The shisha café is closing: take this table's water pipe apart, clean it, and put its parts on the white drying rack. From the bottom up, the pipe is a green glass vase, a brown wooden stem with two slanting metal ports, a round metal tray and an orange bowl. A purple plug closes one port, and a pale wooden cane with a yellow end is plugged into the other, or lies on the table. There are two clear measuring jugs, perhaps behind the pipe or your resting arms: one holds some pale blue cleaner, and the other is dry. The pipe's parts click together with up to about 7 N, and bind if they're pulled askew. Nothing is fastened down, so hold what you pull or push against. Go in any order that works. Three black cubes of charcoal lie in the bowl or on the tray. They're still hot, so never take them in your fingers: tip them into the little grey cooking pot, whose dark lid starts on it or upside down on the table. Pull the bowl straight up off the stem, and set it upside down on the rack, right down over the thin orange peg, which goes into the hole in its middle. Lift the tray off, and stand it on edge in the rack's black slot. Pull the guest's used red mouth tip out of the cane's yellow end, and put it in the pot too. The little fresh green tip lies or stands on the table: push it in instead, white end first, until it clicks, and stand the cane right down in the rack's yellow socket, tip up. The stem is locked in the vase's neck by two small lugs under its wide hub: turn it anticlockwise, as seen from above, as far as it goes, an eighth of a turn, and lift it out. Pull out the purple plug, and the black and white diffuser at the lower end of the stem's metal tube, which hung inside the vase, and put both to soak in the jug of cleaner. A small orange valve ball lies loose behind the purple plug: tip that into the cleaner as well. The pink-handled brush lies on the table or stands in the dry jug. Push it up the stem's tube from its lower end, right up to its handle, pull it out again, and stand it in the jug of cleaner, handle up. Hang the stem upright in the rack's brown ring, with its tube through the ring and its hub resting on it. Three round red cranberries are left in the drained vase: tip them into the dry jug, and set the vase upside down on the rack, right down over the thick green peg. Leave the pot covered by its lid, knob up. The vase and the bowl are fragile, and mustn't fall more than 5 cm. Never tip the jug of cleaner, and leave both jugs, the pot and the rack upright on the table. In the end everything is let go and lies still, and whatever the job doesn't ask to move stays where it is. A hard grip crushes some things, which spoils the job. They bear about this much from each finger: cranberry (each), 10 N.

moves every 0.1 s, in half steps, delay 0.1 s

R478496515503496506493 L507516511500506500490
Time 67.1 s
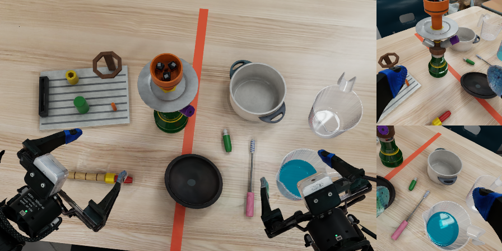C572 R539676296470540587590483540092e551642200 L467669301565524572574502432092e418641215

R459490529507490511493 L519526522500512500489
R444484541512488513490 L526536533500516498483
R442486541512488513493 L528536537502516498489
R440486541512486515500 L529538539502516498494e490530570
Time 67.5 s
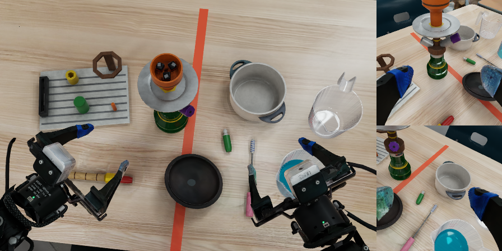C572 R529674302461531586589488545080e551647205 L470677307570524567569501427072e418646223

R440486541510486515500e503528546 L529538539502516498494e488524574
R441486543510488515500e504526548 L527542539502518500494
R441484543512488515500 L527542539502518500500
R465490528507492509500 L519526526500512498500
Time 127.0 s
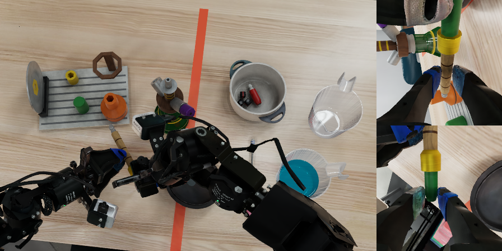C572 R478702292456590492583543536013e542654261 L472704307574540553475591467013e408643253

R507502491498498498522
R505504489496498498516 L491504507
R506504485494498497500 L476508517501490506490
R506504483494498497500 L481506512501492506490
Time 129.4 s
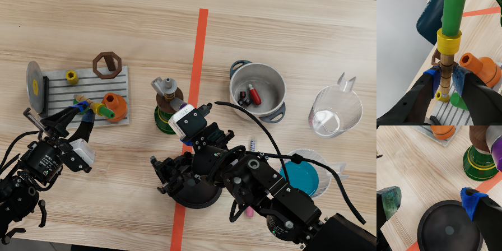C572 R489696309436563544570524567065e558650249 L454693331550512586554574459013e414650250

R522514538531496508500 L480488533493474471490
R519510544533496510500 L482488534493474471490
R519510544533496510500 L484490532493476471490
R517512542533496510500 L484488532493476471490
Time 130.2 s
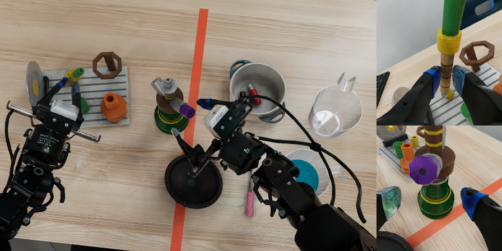C572 R498699325428528563566499576065e553652253 L445691342519509598589540479013e421655249

R498504498 L487492530493476471490
R494500499 L485490530495474470490
R496500498 L487488530495474470490
L487488530495474470490
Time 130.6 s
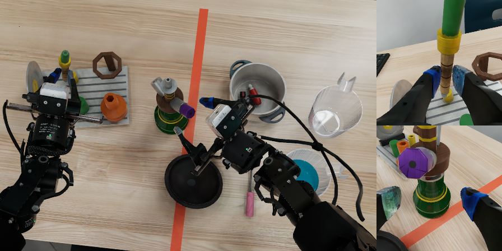C572 R498699325427528563565499576065e552652254 L442691347504514599598519494013e425657251

L487490528495476474490
L489492525495480478490
L490494521498484482490
L494500515501490488490e521508506
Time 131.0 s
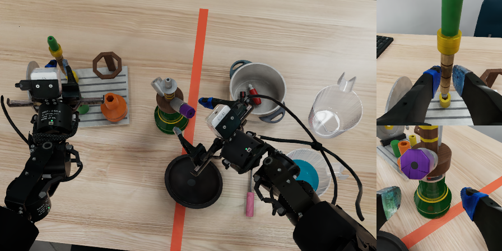C572 R498699325427528562565499576065e552652254 L439690351492517598600504507013e429659252

L497508506499496494490
L500514504
L502512504500498498490
L503508506
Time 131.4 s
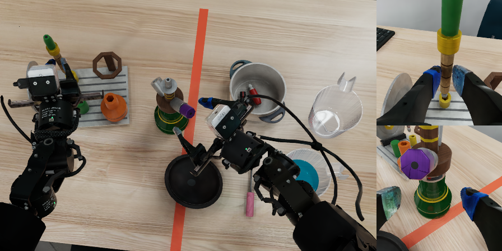C572 R498699325427528562565499576065e552652254 L438694351489520597599501511013e432660253

L503500506
L502494504
L502494504
L502496504
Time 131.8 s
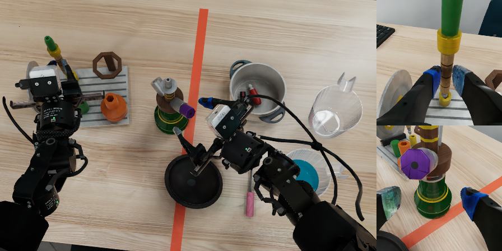C572 R498699325427528562565499576065e552652254 L438694352489520597599501511013e433660254

L502496504
L502496502
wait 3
R485506512 L504506500
R472510521 L506512499502502502490
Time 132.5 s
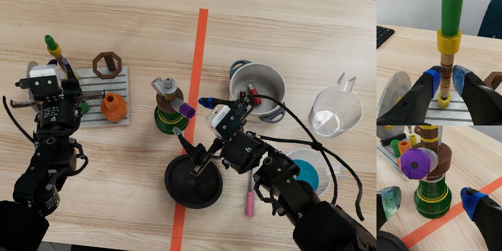C572 R497700326427529562565499576065e551653255 L439694352489519598599500511013e433660254

R476506517 L506510499
R485508514 L504510502
R487510514 L502506504
R482504514 L502506502
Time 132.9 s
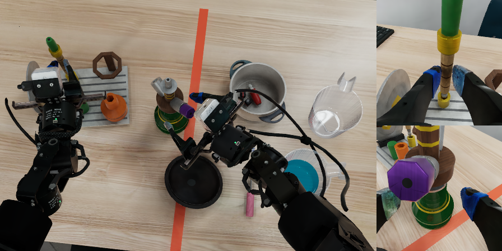C572 R492702329427528562565499576065e546653258 L439696352489518598599500511013e434660255

R489502509 L502504500
R493504507 L504506502
R493506507 L504506502
R489504507 L502508502
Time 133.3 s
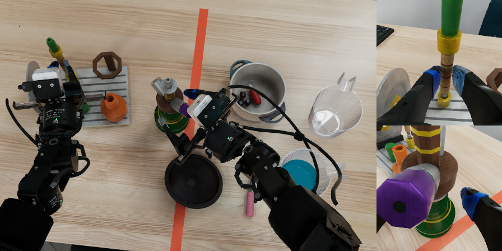C572 R490702331427528562565499576065e543653260 L438697352489518598599500511013e435660256

R493502507 L502506502
R498500504500498500460 L502508502
R500500502500498500460 L504510504
R502502500500500500474 L502508502
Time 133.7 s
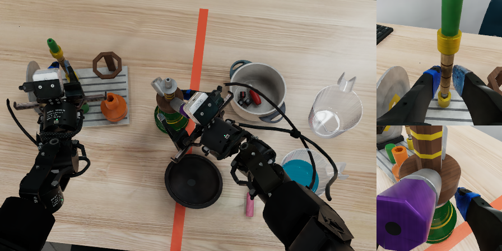C572 R489703332426528562564499577039e541653262 L438698352489518598599500511013e435660256

R500500500500500500487
R500500500500500500486
R500500500500500500486
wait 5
L502510500
L502518500
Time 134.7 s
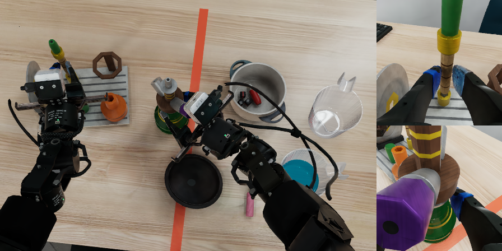C572 R489703332426528562564499577040e541653262 L439699353489518598599501511013e436660257

L502514500500500500526
L500508500498500500526
L500504500498500498520
L500504498
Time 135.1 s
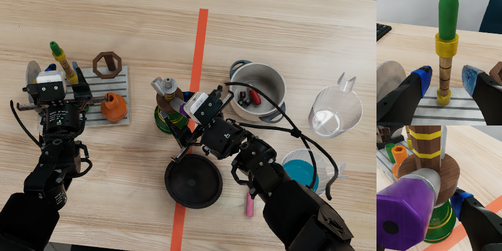C572 R489703332426528562564499577040e541653262 L439700353490517598599501510037e437660258

L498504498
L498506496
L498504496
L497500474
L496494450498498500500
L513494436496508502500
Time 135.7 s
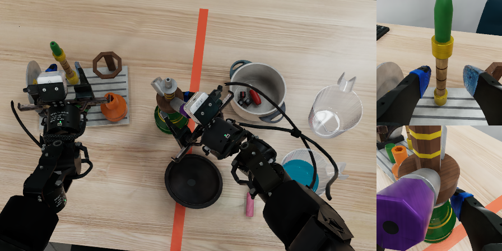C572 R489703332426528562564499577040e541653262 L440699349491517598600501509037e435660255

L531490440496522502500
L546484458498532502500
L551486472496538500500
L554484478496540500500
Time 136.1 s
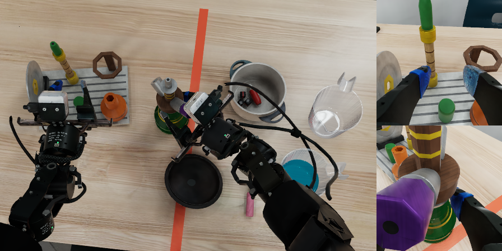C572 R489703332426528562564499577040e541653262 L447696341509519598600501491037e428659247

L550482478496540502500
L552482480496542502500
L552480482498542502500
L551480484498540502500
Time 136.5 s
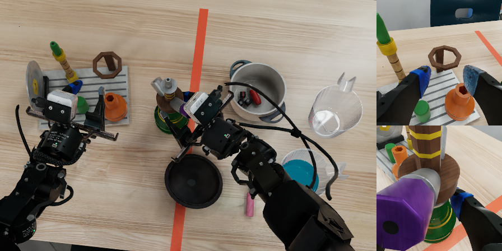C572 R489703332426528562564499577040e541653262 L458693338536521591593501463037e422655247

L551480484498540502500
L551478484500540504500
L551478484498540504500
L549480484498540502500
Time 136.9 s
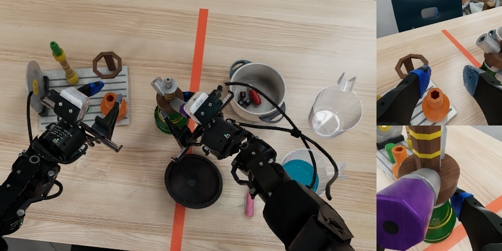C572 R489703332426528562564499577040e541653262 L468689334560524576578501438037e418652250

L547480487498540502500
L545482487498536502500
L537484490500530504500
L529488493500524504500
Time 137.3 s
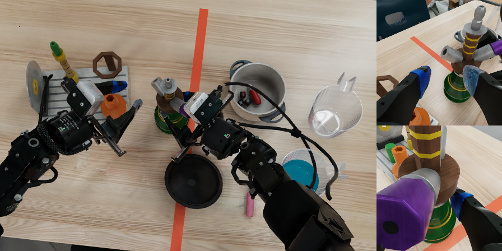C572 R489703332426528562564499577040e541653262 L478685331578524558560501420037e417651255

L522492495498520502500
L518494496498516502500
L514494496500512502500
L514496496500510500500
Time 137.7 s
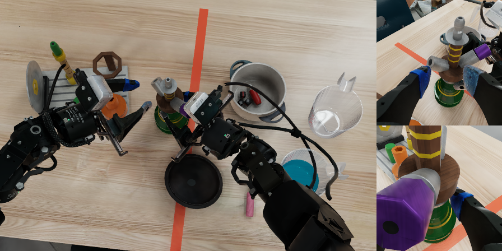C572 R489703332426528562564499577040e541653262 L482683330584525548550501413037e417650259

L514496496500510500500e495488523
L516496496500510500500e493484525
L512494499500510502500
L506496501
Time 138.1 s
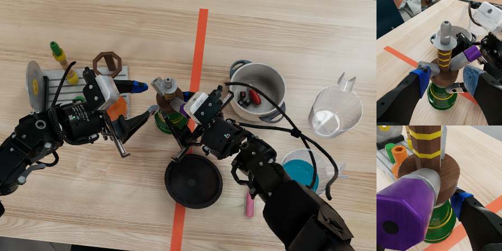C572 R489703332426528562564499577040e541653262 L486683328587526542543501410037e417648262

hold
hold
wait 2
L503500506500516500500
L507502511498532502500
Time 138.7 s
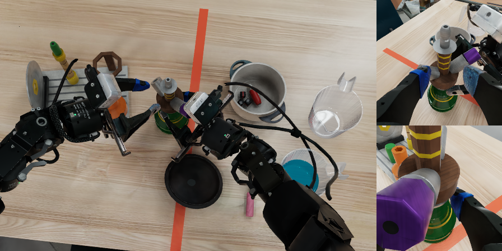C572 R489703332426528562564499577040e541653262 L486683328589527536538500407037e418647266

L519502524500526502500
L529502525502518500500
L534508514500510502500
L529510511
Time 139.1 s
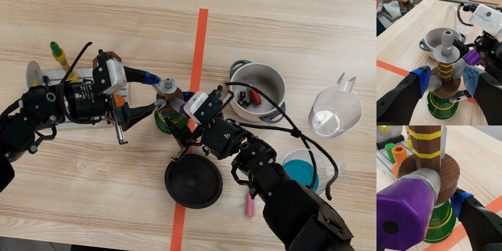C572 R489703332426528562564499577040e541653262 L491684331593527523524500403037e422645275

L519504506e510490519
L506504503500500500470e502488514
L500504500502502502470
L496500504502498502482
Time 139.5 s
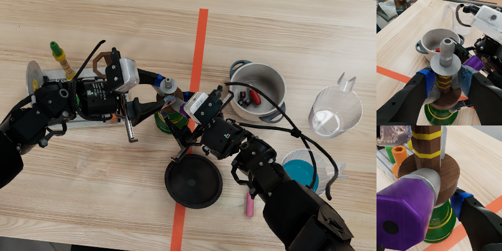C572 R489703332426528561564500577040e541653262 L494685332593528523524501403019e424644278

L500500500500500500489
L498498500500500500489
L498500502500500500489
L498500502500486500490
L496498502500470500490
L496496502502464498490
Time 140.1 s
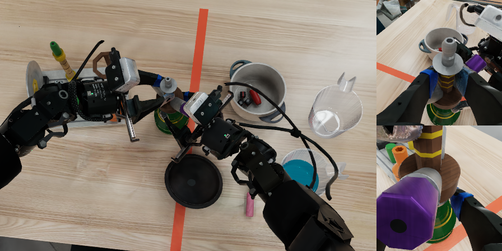C572 R489703332426528561564500577040e541653262 L493685332591528531532501405019e422644276

L496496502502464498490
L496498500500466498490
L496498502500466498490
L498498502500466498490
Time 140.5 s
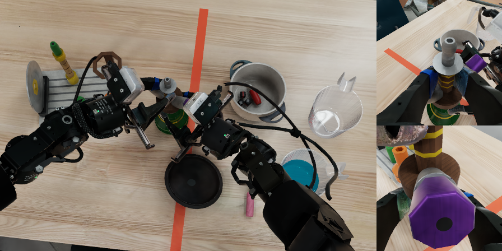C572 R489703332426528561564499577040e541653262 L493685333581528552554501416019e419647269

L500496502500464498490
L500496502500464498490
L500496502502466498490
L498496502502466500490
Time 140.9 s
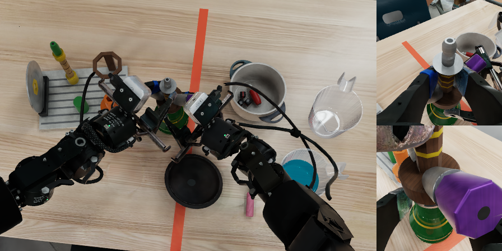C572 R489703332426528561564499577040e541653262 L492685333566528570573501431019e420650265

L498496502500464500490
L498496502500464498490
L498496502502464498490
L496488502502478500490
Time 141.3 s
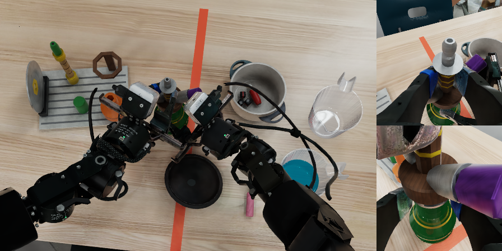C572 R489703332426528561564499577040e541653262 L492685333546528584587501451019e423653262

L496478504502492500490
L498472504
L500468504e499504490
L502474504e503506488
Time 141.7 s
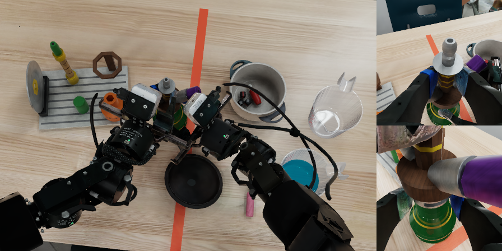C572 R488703331425528560563499578040e541653262 L491683333544530585589501454019e424654261

L499484506
L500492502
L502492502
L502492502
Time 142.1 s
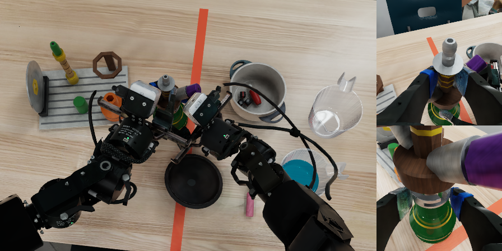C572 R489703331425528560563499578040e541653262 L491682333543529585589501454019e424655260

L502492502
L502494502
L502496502
hold
